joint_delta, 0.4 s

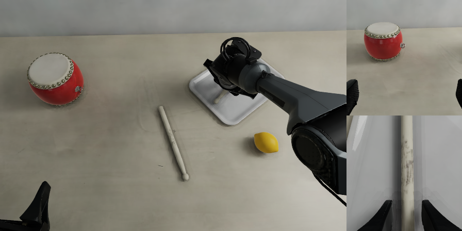R joints 17 135 -101 -31 48 85, 506 -165 33, 42 -24 -88, -64 -76 -9, 31. L joints -5 1 1 1 20 -3, 174 287 177, 96 -8 -28, -7 -100 3, 100. Camera 81 7 620, 47 0 -88, 0 -100 0

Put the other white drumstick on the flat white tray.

R550396603540476383501
